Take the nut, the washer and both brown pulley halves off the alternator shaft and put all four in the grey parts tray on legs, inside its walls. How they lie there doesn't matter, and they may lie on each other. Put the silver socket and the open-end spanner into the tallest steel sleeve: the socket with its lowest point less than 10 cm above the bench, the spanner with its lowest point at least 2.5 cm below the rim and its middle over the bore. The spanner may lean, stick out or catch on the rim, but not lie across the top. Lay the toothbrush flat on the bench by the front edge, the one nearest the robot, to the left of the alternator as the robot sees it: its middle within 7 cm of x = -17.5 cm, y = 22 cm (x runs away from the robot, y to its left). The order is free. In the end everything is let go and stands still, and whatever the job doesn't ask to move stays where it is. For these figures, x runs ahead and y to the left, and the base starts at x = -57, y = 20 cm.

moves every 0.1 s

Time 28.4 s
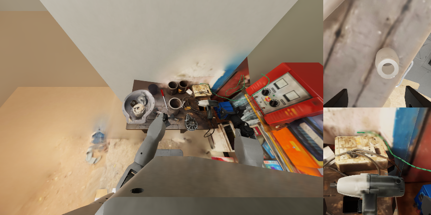C564 R630662322503535594600497498089e593639169 L510714307513599509546502411052e463649201 E500564

L508510495498496497500e524500491
L502508499499496499500e520500494
L505504499
L512502495
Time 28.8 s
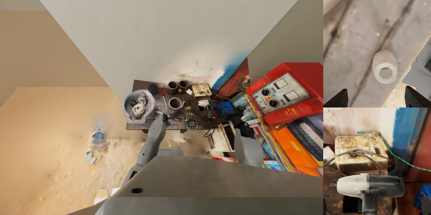C564 R630662322503535594600497498089e593639169 L510715307514599509550501413052e468649199 E500564

L505502498
L503502499
L503502499
R500502500 L502502499
L501502499
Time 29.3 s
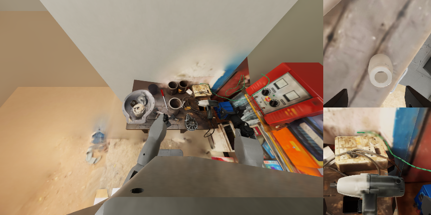C564 R630662322503535594600497498089e593639169 L511715306514599509550500413052e468649199 E500564

hold
hold
hold
hold
hold
hold
hold
R500502499
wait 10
L501502500500505500500
L502503499500510501500
L501504499500512502500e498502504
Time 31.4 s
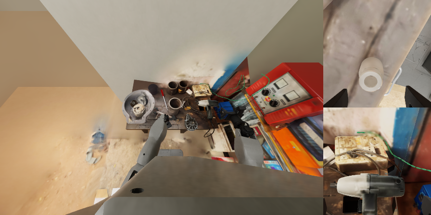C564 R630662322503535594600497498089e593639169 L513716304516599506542499409052e467649200 E500564

L497503503501511502500e500502504
L498510503501506501500
L502516501
L500518500
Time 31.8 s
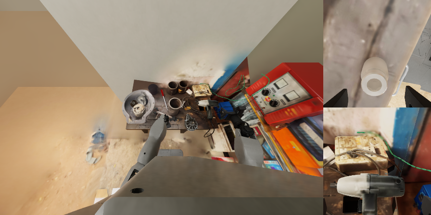C564 R630662322503535594600497498089e593639169 L512720305514599506535500406052e468649200 E500564

L501515500
L500510502
L500507501
L500503502500500500460
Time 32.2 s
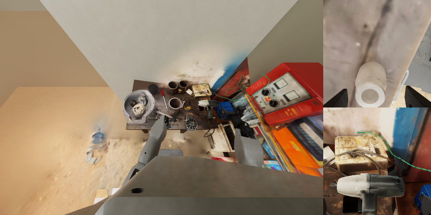C564 R630662322503535594600497498089e593639169 L512723304514599505535500406044e469649201 E500564

L500502503500500500460
L500501503501500500472
L500501502501500500483
L500501501500500500483
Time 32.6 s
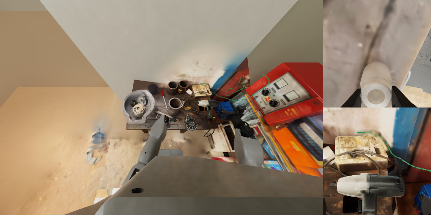C564 R630662322503535594600497498089e593639169 L512724305514599506535500406027e469649201 E500564

L500501501500500500483
L500483501
L500464502
L501453507
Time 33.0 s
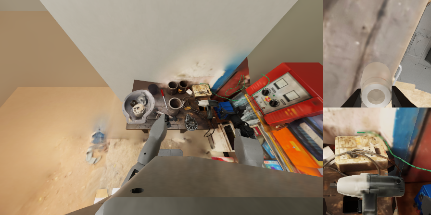C564 R630662322503535594600497498089e593639169 L513715304515599504535498406027e468649201 E500564

L501454510e499502505
L503456515502502501490e502502511
L508456516501503500490
L513456520501505499490
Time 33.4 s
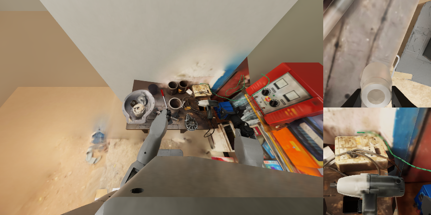C564 R630662322503535594600497498089e593639169 L515698307515599502532498405027e467649205 E500564

L512456525503506499490
L510459528503505500490e508500531
L511461527502506500490e511499532
L516463529502506500490
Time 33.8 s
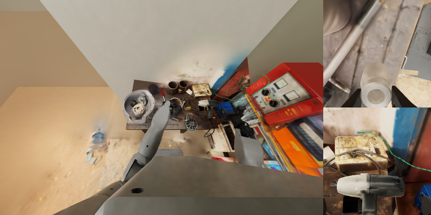C564 R630662322503535594600497498089e593639169 L518685315514599503526499403027e469648215 E500564

L520463530501506499490
L518470534501507500490
L509477537500508501490e440481584
L497483539500506504490e457481572
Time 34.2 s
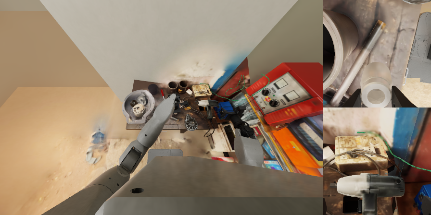C564 R630662322503535594600497498089e593639169 L528674323518598502516499401027e461645234 E500564

L503485547501507503490e482480564
L509488547501508501490e501482552
L512492542502508500490e514486539
L509496523501504500490
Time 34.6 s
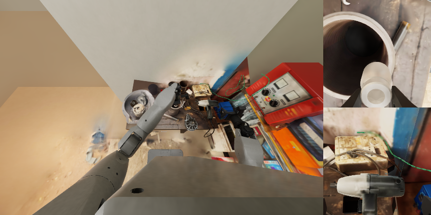C564 R630662322503535594600497498089e593639169 L530670339517599502507501400027e459639251 E500564

L507501512500503500490
L507506509499504500490
L506505512500503500490
L505500513501502500490
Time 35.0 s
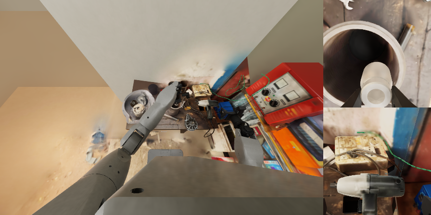C564 R630662322503535594600497498089e593639169 L533672342516599500503499400027e462638254 E500564

L505499510
L504500509500502500490
L504502508
L503502509501502500490e497496511
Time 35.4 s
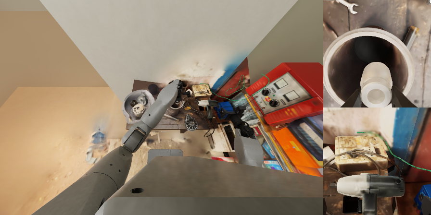C564 R630662322503535594600497498089e593639169 L535672345517599500501499400027e464636257 E500564

L503501509e495496511
L500500506
L497500505
R500502500 L497501503
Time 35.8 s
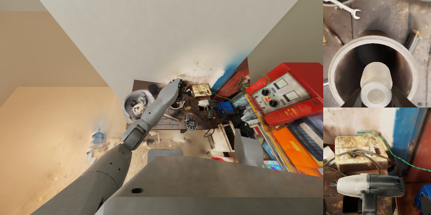C564 R630662322503535594600497498089e593639169 L536672346518598500499500400027e464635259 E500564

L498502502
R500502500 L497502502
L498501502
L498501502
R500502500 L499501501
hold
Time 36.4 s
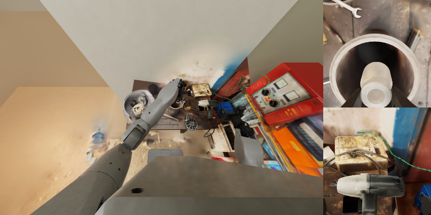C564 R630662322503535594600497498089e593639169 L536672347517598500499500400027e463635259 E500564

L499502500
R500502500 L500503500
L500502500
hold
hold
L500502499
R500502500 L500502500
L500502500
L500502500
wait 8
L499517500
L498532501499500499490
L497538500
L500540494e501505495
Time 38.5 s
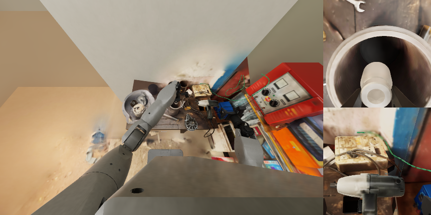C564 R630662322503535594600497498089e593639169 L533682349517598501500501400027e464636258 E500564

L502538495e501504497
L501537496
L499536500
L501526498
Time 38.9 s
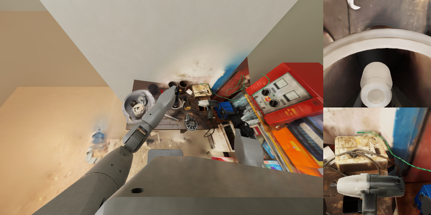C564 R630662322503535594600497498089e593639169 L533695348517599501500501400027e465637256 E500564

L504516496
L504508497499501500514
L502504499500501500508
L502502499500500500506
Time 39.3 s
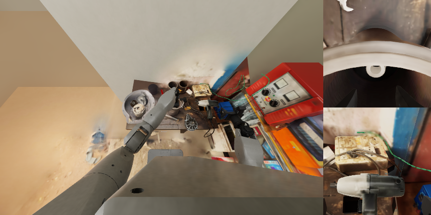C564 R630662322503535594600497498089e593639169 L534698347517598499499499400035e466637256 E500564

L501502501
L501502500
L501501500
L501493500
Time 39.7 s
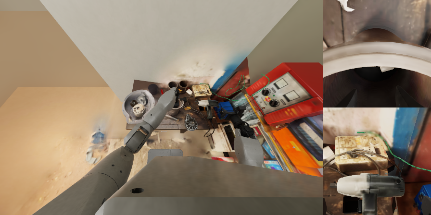C564 R630662322503535594600497498089e593639169 L534698347517598499499499400035e466637256 E500564

L500484500
L500466501e484497510
R501502500 L499453503e479494515
L495445506
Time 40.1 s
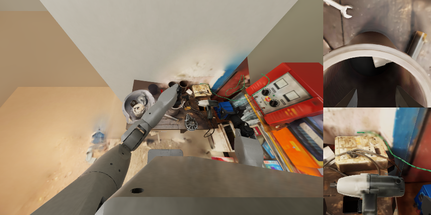C564 R630662322503535594600497498089e593639169 L536684345518598498499498400035e462635259 E500564

L494444508
L496467505
L498490502
L498504499
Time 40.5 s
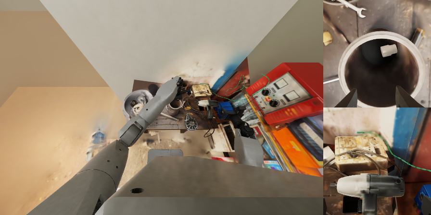C564 R630662322503535594600497498089e593639169 L535670349518598501499501400035e459632264 E500564

L498507496
L498505498
L499502500
hold
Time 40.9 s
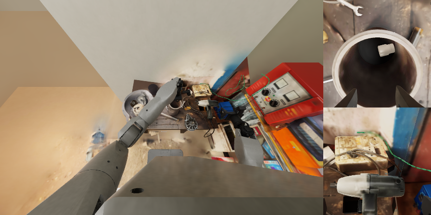C564 R630662322503535594600497498089e593639169 L535671347518598500499500400035e459633263 E500564

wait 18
B505500501
B510500501
B515500500
B518500500
B520500500
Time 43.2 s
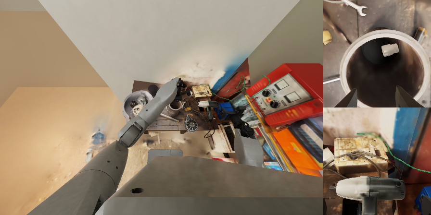C564 R634662329501535594600497499089e599639175 L538671352518598500501500400035e463633267 E500564

B520500500
B520500500
B520500500
B520500500
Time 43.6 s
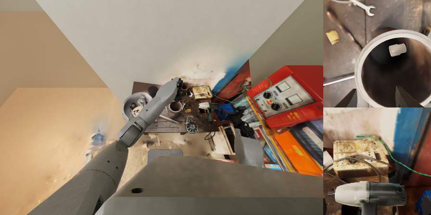C564 R631662328502535594600497499089e596640174 L536672353518598500500500400035e460634268 E500564

L500502500 B520500500
B520500500
B520500500
B520500500
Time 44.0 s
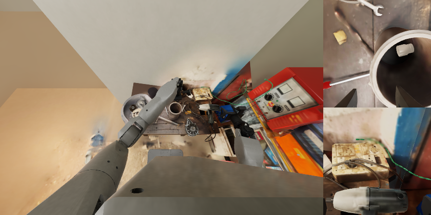C564 R629662326502535594600497499089e594639172 L533671350518598500501500400035e458633265 E500564

B520500500
B520500500
B520500500
B520500500
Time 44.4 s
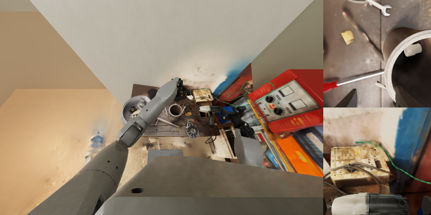C564 R631662330502535594600497499089e595640176 L535672354518598500500500400035e460633269 E500564

B520500500
B520500500
B520500500
B520500500
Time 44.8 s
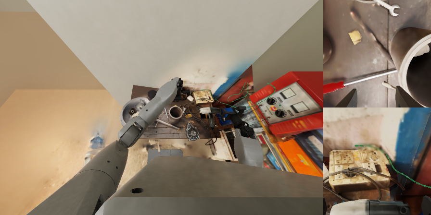C565 R632659331501535594600497500089e598637177 L536669354518598500501500400035e462630269 E500564

B520500500
B520500500
B520500500
B520500500
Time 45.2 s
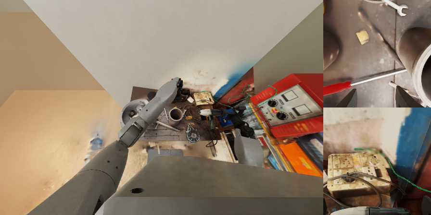C564 R635659330503535594600497498089e598637176 L539669355518598500499500400035e463631270 E500564

B520500500
B515500500
B510500500
B505500500
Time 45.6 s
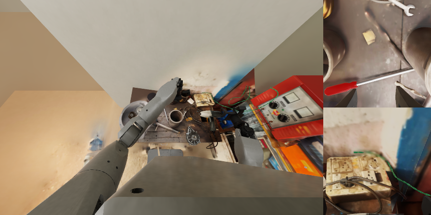C564 R626661330502535594600497499089e591638176 L531671354518598500501500400035e456632269 E500564

hold
hold
hold
R494506502499494498500 L485500497
R487510503499488495500 L471499493
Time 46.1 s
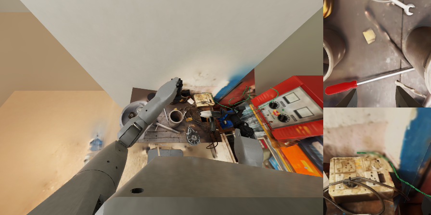C564 R624662331497535594600497504089e593638176 L529670353518598500500500400035e454632268 E500564

R489511503498488494500 L468500492
R493511502498489494491 L464503492
R489512503498487494491 L465501490e462500493
R489512502498488495495 L472500490e464499496
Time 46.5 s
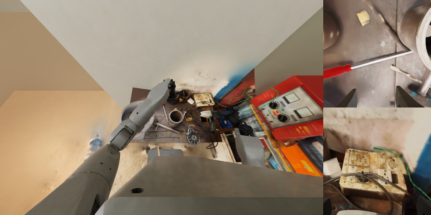C564 R619665332483538591597490522079e602635177 L516669349518598499500499400035e442633265 E500564

R491511502498488494495 L465501493
R489512503498487494495 L462498495
R490511503498488495500 L470498493
R492510504499488494495 L469502489e465495493
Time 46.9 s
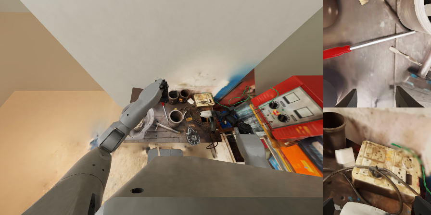C564 R614670332471542586591484538073e610632179 L504667348518598501501500400035e430632262 E500564

R489511505499487493495 L466501488e460492493
R490510504499489495500 L467499492
R491509504499489495495 L462498497
R489511504498486494495 L465499493
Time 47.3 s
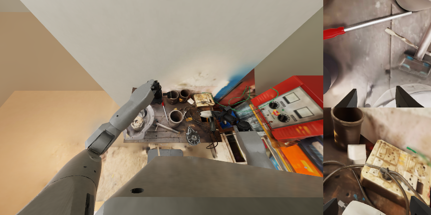C564 R609674333460546579582479554065e617630184 L491666345517599501502500400035e418629259 E500564

R490511504498488494500 L473501489e468491492
R494508506500489494495 L469504488e463487492
R490510505499487494495 L462501490
R491510504498488495500 L465496497
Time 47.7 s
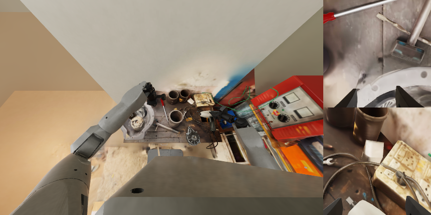C564 R605677334451550571571475566059e623628189 L482666341518598499501499400035e407626255 E500564

R492508506499488494495 L467499494
R490510506499487494495 L468503488e467486487
R493509506499489495500 L473504487e469484489
R492509506499489495495 L463501491
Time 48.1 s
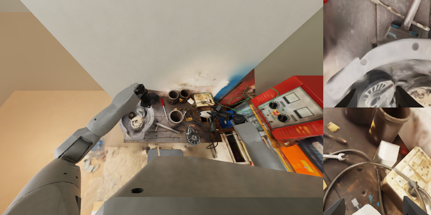C564 R600681335442555560555472579052e628626197 L469665337518598499501499400035e396620250 E500564

R490511505499487494495 L460497495
R491510505499488494500 L470499492
R494507508500489494495 L469504488e473483486
R491509507499487494495 L467504487e471480485
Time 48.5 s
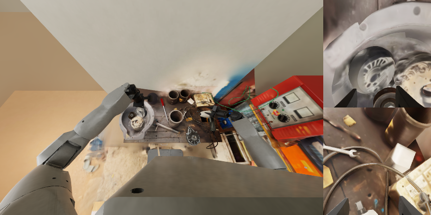C564 R596685336438560550541470586046e630626203 L458664336518598501501500400035e388616246 E500564

R493508506499489495500 L469500490
R492508507500489495500 L464499495
R490511507499487494500 L466501490
R492512505498489495500 L472503488
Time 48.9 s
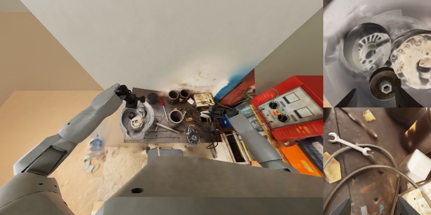C564 R592690337435567536522470593043e632625212 L446662333518598501501501400035e380609240 E500564

R492507510500489495500 L468504488e478480486
R489510508500487494500 L466502490e477477485
R491509508499489495500 L468499492
R489509509499487495500 L479501496
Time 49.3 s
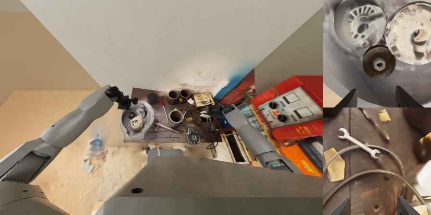C564 R587694338435572522501471596043e631625222 L432662330516599501501500400035e371601234 E500564

R487514509499484494500 L495503496
R484515512499483493500 L504504497
R481513513499483493500 L503503498
R482513513499482493500 L503503499
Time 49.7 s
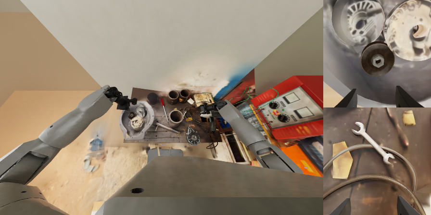C564 R582701340439579504474476594043e626626235 L432662329516599500501500400035e371600234 E500564

R483513513499482494500 L502502499
R483514513499483493500 L502502499
R482515513499483493500 L501502500
R481514513499482493500 L500503500
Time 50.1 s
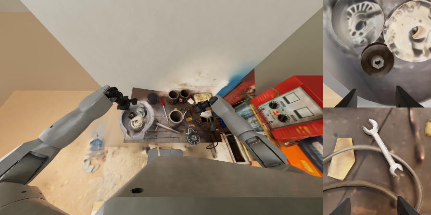C564 R577707343448584489452482586043e620627246 L432662329517599500501500400035e371600234 E500564

R481514513499482494500 L500502500
R481514513499483494500
R481515512498483493500 L500502500
R487508508499490496500 L500502500
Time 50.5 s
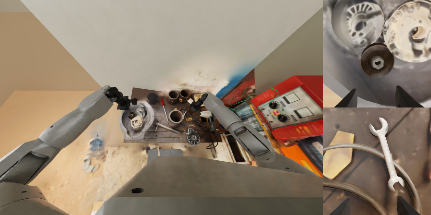C564 R570714346462589473429491570043e609627260 L432662329517599500501500400035e371601234 E500564

R487506509500491497500
R488509507500489496500e486495521
R494513504498489494500e486494522
R495504507500494498500 Le497497502
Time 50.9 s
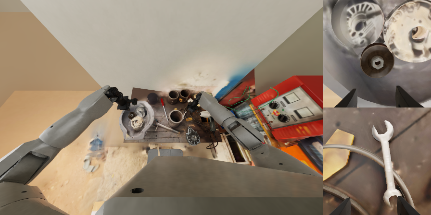C564 R567718346471590467420496560043e603625267 L433663329517599500501500400035e371601234 E500564

R493501509501496499500 Le497497502
R494505505500495498500
R495507504499494497500 L495498504
R493507503499494497500e491495514 L497501501
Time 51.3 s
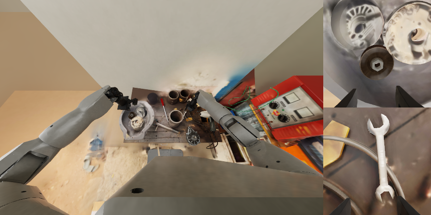C564 R566719348476591465416499554043e599624271 L433662329517598500501500400035e371600234 E500564

R491506503499494498500e492494514 L500503499
R493503507500495499500 L501503499
R496501507 L501502500
R497501504
